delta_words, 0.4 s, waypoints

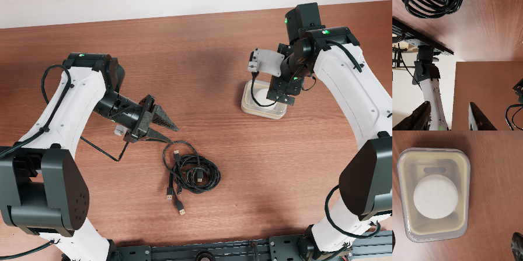R 212 650 362, -7 97 25, 25 -22 94, 95. L -60 605 198, 81 51 -28, 31 4 95, 28. Camera 786, 0 95 32, 100 0 0

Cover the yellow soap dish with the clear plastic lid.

R up 15 near 1 tipaway 2 open 1 L right 0 tipaway 0 open 1
